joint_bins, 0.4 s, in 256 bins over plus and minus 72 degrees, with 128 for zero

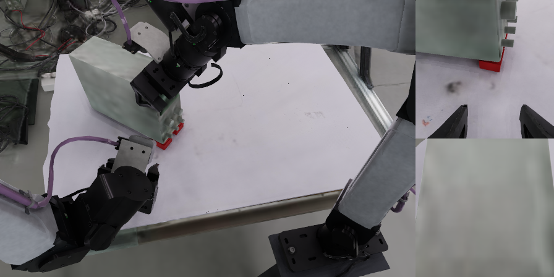R joints 39 99 73 -33 -4 -7, 327 -28 146, 35 37 -86, 74 -68 0, 89. L joints -71 102 23 42 -37 -24, 206 14 54, 77 -41 -48, -47 -88 0, 42. Camera -80 8 569, 53 -21 -82, -21 -97 11

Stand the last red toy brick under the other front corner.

128 128 145 111 129 129 255 128 128 128 128 128 128 116
